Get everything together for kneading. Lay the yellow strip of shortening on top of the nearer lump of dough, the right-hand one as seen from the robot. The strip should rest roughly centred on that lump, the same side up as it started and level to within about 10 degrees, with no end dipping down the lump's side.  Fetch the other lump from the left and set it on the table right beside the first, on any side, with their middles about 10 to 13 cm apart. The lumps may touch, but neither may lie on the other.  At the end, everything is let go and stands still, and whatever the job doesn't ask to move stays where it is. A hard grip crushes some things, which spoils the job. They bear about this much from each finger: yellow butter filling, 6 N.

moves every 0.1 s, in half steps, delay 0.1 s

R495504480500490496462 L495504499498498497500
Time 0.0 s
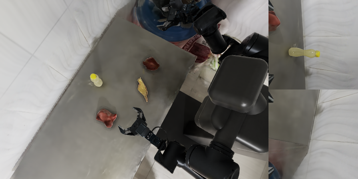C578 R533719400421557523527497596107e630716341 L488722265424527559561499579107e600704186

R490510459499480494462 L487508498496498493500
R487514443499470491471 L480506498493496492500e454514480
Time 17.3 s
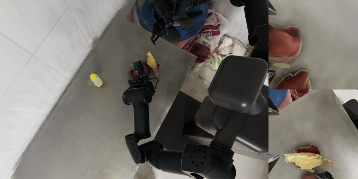C578 R539723368508599485411500454074e617656392 L507757326477584548591501542098e522706223

hold
L501478495
L505454488
L503430489
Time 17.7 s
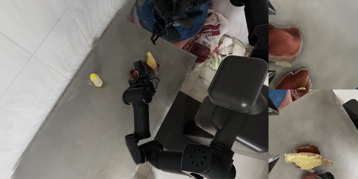C578 R539723368508599485411500454074e617656392 L508754325477585548591501542098e521706223

L503420489
L500424496
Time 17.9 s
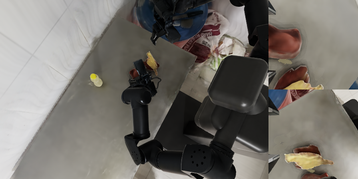C578 R539723368508599485411500454074e617656392 L509747323477585548591501542098e521706223

L496434498e466472501
L496450500e460468495
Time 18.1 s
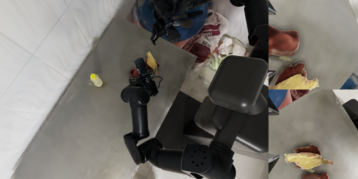C578 R539723368508599485411500454074e617656392 L510739323478585548591500542098e520704224

L492466498
L497484499
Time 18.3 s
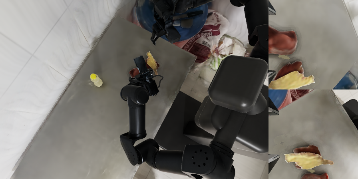C578 R539723368508599485411500454074e617656392 L509734323477584549591500542098e516702224

L497496499
hold
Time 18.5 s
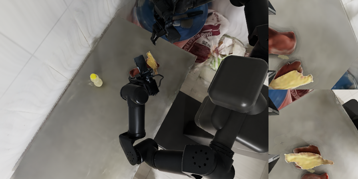C578 R539723368508599485411500454074e617656392 L509733323477584549591500542098e515701224

hold
hold
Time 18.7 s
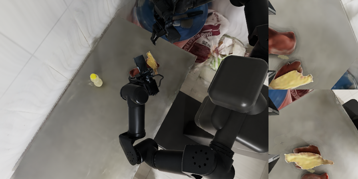C578 R539723368508599485411500454074e617656392 L509733323477584549591500542098e515701224

hold
hold
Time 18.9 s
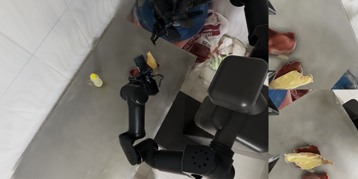C578 R539723368508599485411500454074e617656392 L509733323477584549591500542098e515701224

hold
hold
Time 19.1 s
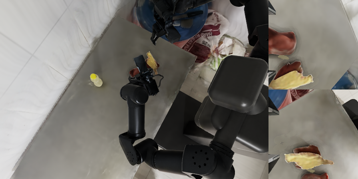C578 R539723368508599485411500454074e617656392 L509733323477584549591500542098e515701224

hold
hold
